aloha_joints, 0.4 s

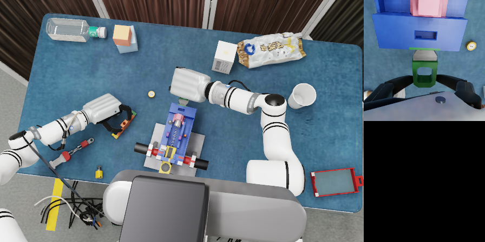R joints 89 -99 -39 -29 -90 62 33, 510 7 122, 18 0 -98, 7 100 1, 31, tips -10 74 129, -9 127 135, -15 88 81, -33 87 76, -52 92 73. L joints -35 -90 -20 -45 -36 -49 113, 394 195 33, -31 -56 -76, 87 -49 0, 36, tips -7 69 138, -6 127 145, 6 89 89, 23 90 84, 42 97 82. Camera 197 -20 1105, 21 3 -98, 13 -99 0
[-0.603, -1.566, -0.340, -0.790, -0.634, -0.850, 1.968, 0.35, -0.007, 0.069, 0.138, -0.006, 0.127, 0.145, 0.006, 0.089, 0.089, 0.023, 0.090, 0.084, 0.042, 0.097, 0.082, 1.559, -1.730, -0.688, -0.506, -1.566, 1.084, 0.579, 0.31, -0.010, 0.074, 0.129, -0.009, 0.127, 0.135, -0.015, 0.088, 0.081, -0.033, 0.087, 0.076, -0.052, 0.092, 0.073]

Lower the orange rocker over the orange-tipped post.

[-0.603, -1.566, -0.340, -0.790, -0.634, -0.850, 1.968, 0.00, -0.007, 0.074, 0.137, -0.006, 0.122, 0.144, 0.006, 0.089, 0.089, 0.023, 0.090, 0.084, 0.042, 0.097, 0.082, 1.561, -1.730, -0.689, -0.507, -1.567, 1.086, 0.579, 0.23, -0.010, 0.073, 0.129, -0.009, 0.127, 0.135, -0.015, 0.088, 0.081, -0.033, 0.087, 0.076, -0.052, 0.092, 0.073]
